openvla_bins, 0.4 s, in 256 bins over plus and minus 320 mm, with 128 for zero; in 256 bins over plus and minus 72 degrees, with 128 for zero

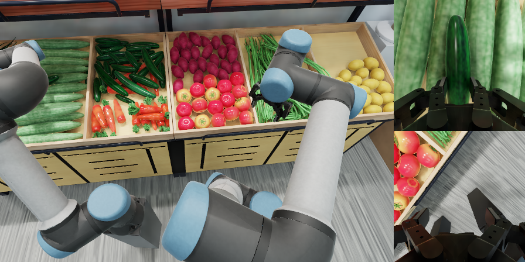R 242 -67 807, -3 56 83, 72 59 -37, 85. L -762 -237 1079, 19 27 94, 21 93 -31, 33. Camera 1539, 2 -53 -85

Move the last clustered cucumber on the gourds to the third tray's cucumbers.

128 128 128 128 128 128 255 128 124 121 135 127 129 47
